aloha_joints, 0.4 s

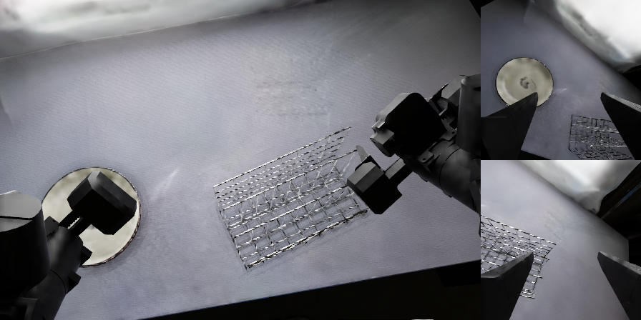R joints -3 68 69 -46 -7 -35, 335 -252 243, 70 8 -71, 42 -84 33, 82. L joints -19 69 69 -47 -6 -46, 321 161 244, 69 -12 -71, 32 -83 45, 82. Camera 150 -4 757, 34 -8 -94, -24 -97 0
[-0.324, 1.199, 1.212, -0.818, -0.112, -0.807, 0.95, -0.060, 1.186, 1.201, -0.802, -0.122, -0.608, 0.95]

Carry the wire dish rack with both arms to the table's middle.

[-0.387, 1.207, 1.202, -0.822, -0.133, -0.969, 0.95, -0.072, 1.185, 1.187, -0.810, -0.143, -0.731, 0.96]
